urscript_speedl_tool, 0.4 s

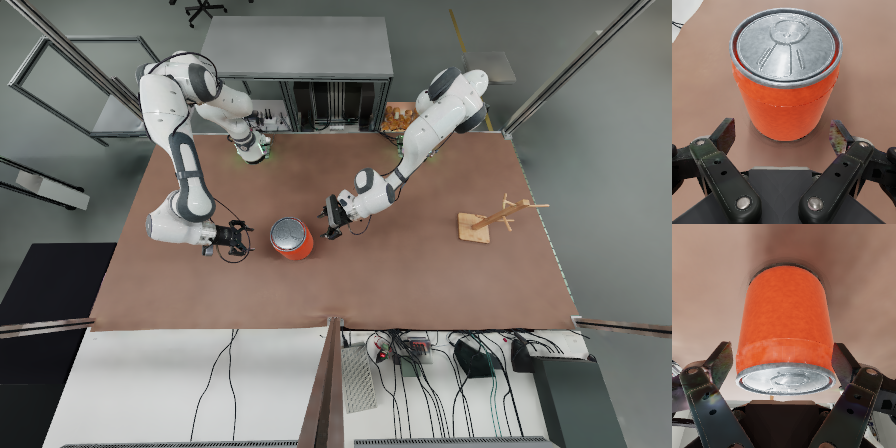R -375 839 228, 56 82 11, -19 0 98, 83. L -82 830 283, -75 64 -14, -18 0 98, 84. Camera 1067, -1 94 34, 100 1 0

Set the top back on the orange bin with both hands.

halt
